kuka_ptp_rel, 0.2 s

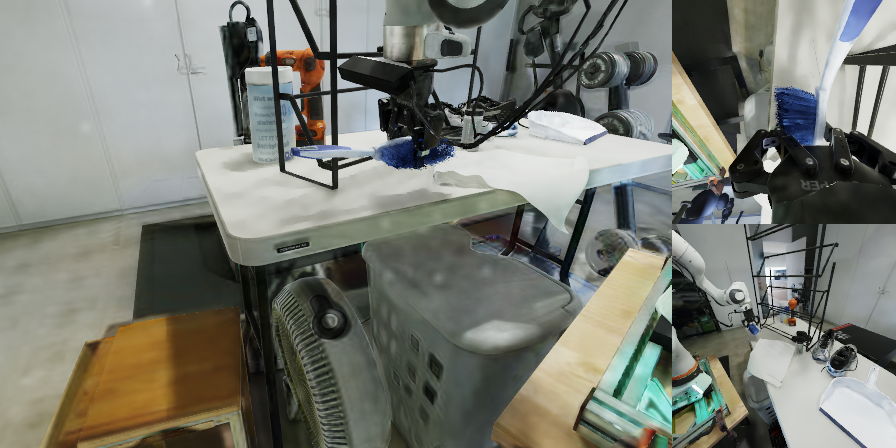R joints 1 -5 15 -143 -11 139 125, -111 458 72, 13 7 -99, 18 98 9, 62. Camera -636 51 253, 59 68 -43, 75 -66 -1

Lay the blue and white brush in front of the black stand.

PTP_REL {A1 0.29, A2 2.93, A3 0.52, A4 1.39, A5 -1.59, A6 0.79, A7 2.79}
GRIP(22.0)
